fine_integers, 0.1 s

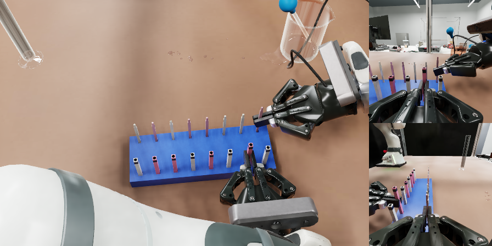R 406 -100 68, -12 92 -37, 99 13 0, 4. L 321 -74 69, 98 12 -16, 12 -99 0, 6. Camera 6 0 706, 52 6 -85, 5 -100 -5
40558,-10031,6798,-13698,-15514,-9261,413,32129,-7441,6913,-23308,-1429,-19899,644

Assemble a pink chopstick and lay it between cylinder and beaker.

40410,-10177,9811,-14219,-15963,-8165,30,32018,-7388,9119,-23212,-87,-19327,1
